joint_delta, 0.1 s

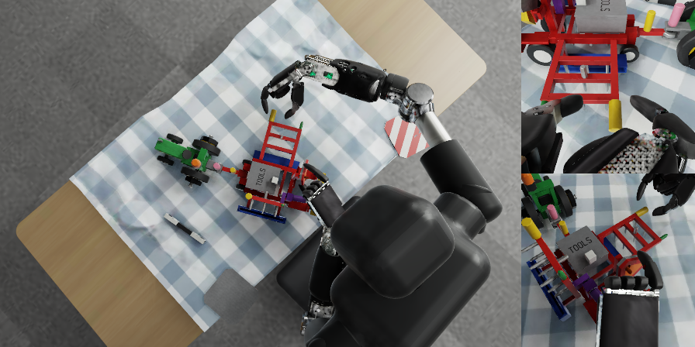R joints -84 -46 58 -45 -29 -10 48, 458 -109 96, -43 71 -55, 86 52 0, 46, tips 16 14 146, -2 84 141, -2 40 81, -17 39 79, -33 39 78. L joints -21 -3 -51 -110 -139 34 -26, 277 -39 134, 84 -19 -50, 39 -43 82, 69, tips 8 6 147, 23 96 138, 14 40 79, 28 40 75, 44 41 72. Camera 292 112 1104, 7 -7 -99, -70 -72 0

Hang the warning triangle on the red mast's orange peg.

R500500500500500500500497t500500500i500500500m500500500 L501500498502499503501507t500500500i500500500
